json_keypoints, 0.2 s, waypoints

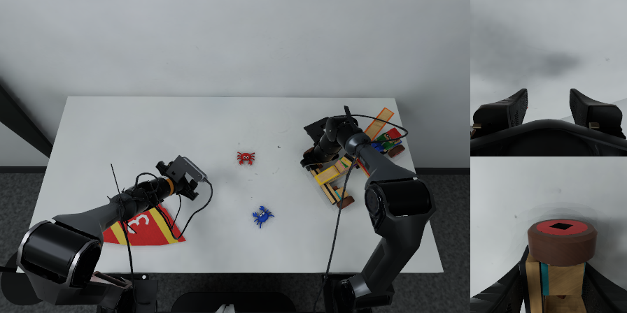R 374 -248 35, 1 4 -100, 47 -88 -3, 47. L 325 145 54, 56 -34 -75, 64 75 14, 52. Camera -4 14 884, 42 -1 -91, 1 -100 1
{"right": {"points": [372.7, -252.6, 154.8, 357.8, -218.1, 36.0, 389.7, -277.4, 33.9]}, "left": {"points": [257.6, 185.6, 144.3, 348.1, 171.9, 58.8, 301.6, 117.5, 48.8]}}

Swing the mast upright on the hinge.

{"right": {"points": [378.6, -255.2, 165.0, 369.1, -226.4, 45.9, 393.2, -273.4, 44.3]}, "left": {"points": [257.6, 185.6, 144.2, 348.2, 171.8, 58.7, 301.6, 117.4, 48.7]}}
